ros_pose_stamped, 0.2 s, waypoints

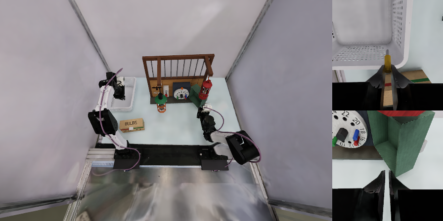R 322 -225 140, 100 7 -5, 7 -100 -1, 6. L 383 361 185, 44 -1 -90, 0 -100 1, 10. Camera -180 7 961, 50 2 -86, 1 -100 -2
right_pose: {position: {x: 0.3219, y: -0.2255, z: 0.1396}, orientation: {x: -0.723, y: -0.021, z: -0.690, w: 0.026}}
right_gripper: {position: 0.0057}
left_pose: {position: {x: 0.3828, y: 0.3608, z: 0.1851}, orientation: {x: 0.974, y: 0.004, z: 0.226, w: 0.007}}
left_gripper: {position: 0.0101}

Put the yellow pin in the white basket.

right_pose: {position: {x: 0.3215, y: -0.1702, z: 0.1361}, orientation: {x: -0.732, y: -0.026, z: -0.680, w: 0.032}}
right_gripper: {position: 0.0400}
left_pose: {position: {x: 0.3858, y: 0.3839, z: 0.1374}, orientation: {x: 0.989, y: 0.052, z: 0.135, w: -0.008}}
left_gripper: {position: 0.0000}
